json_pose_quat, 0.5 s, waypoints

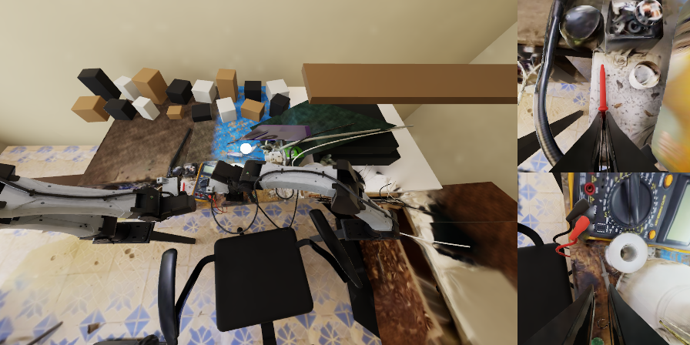R 147 82 51, 10 42 -90, 99 1 12, 19. L 142 289 21, 55 10 -83, 19 -98 0, 7. Camera -68 -34 657, 45 -2 -89, -1 -100 1
{"right": {"position": [0.147, 0.082, 0.051], "rotation": [0.113, -0.676, -0.703, -0.191], "gripper": 0.019}, "left": {"position": [0.142, 0.289, 0.021], "rotation": [0.027, -0.952, -0.089, -0.291], "gripper": 0.007}}

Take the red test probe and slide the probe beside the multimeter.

{"right": {"position": [0.150, 0.076, 0.037], "rotation": [0.104, -0.679, -0.703, -0.185], "gripper": 0.018}, "left": {"position": [0.141, 0.291, 0.020], "rotation": [0.029, -0.952, -0.090, -0.292], "gripper": 0.000}}
